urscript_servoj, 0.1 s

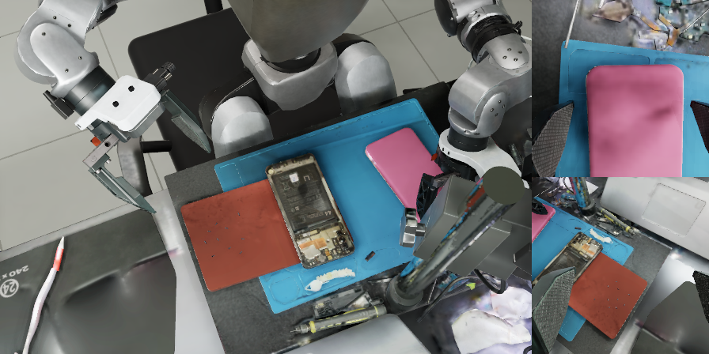R joints 26 -39 -71 -46 32 69 70, 162 -270 208, 73 35 -59, 40 -92 -5, 82. L joints -33 16 -13 4 -92 68 67, 285 51 22, 34 -20 -92, -4 -98 20, 82. Camera 466 -331 766, -41 22 -89, 48 88 0
servoj([0.4564, -0.6873, -1.2353, -0.8057, 0.5672, 1.2033, 1.2171]) # right
rq_move(0) # right
servoj([-0.5813, 0.2722, -0.2200, 0.0616, -1.6070, 1.1940, 1.1738]) # left
rq_move(0) # left

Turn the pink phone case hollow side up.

servoj([-0.5768, 0.2743, -0.2344, 0.0752, -1.5722, 1.1860, 1.1420]) # left
